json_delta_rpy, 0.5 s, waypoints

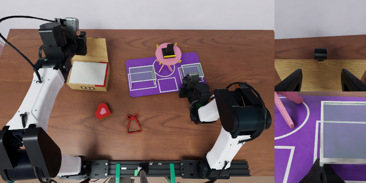R 415 -215 21, 87 12 -47, 14 -99 1, 3. L 500 267 251, 85 -7 -52, -8 -100 -1, 45. Camera 67 36 793, 35 -1 -94, 0 -100 1

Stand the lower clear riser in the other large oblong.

{"right": {"position": {"x": 0.1, "y": -1.1, "z": -1.9}, "rotation": {"roll": -0.1, "pitch": 0.1, "yaw": -0.4}, "grip": 0.26}, "left": {"position": {"x": -19.8, "y": -15.5, "z": -33.9}, "rotation": {"roll": 0.8, "pitch": 5.7, "yaw": -2.8}, "grip": 0.43}}
